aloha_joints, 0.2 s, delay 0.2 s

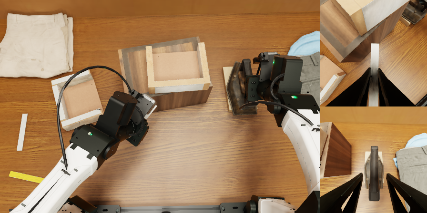R joints -4 81 56 -26 -3 -4, 377 -265 167, 63 1 -78, 3 -100 1, 54. L joints -30 70 48 -34 4 7, 266 80 152, 45 -36 -82, -62 -78 0, 17. Camera 27 23 907, 35 0 -94, -2 -100 -1
[-0.531, 1.222, 0.843, -0.589, 0.071, 0.116, 0.18, -0.066, 1.417, 0.980, -0.461, -0.051, -0.074, 0.57]

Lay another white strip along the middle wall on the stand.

[-0.505, 1.617, 1.491, -0.928, 0.391, 0.679, 0.10, -0.066, 1.417, 0.980, -0.461, -0.051, -0.074, 0.58]
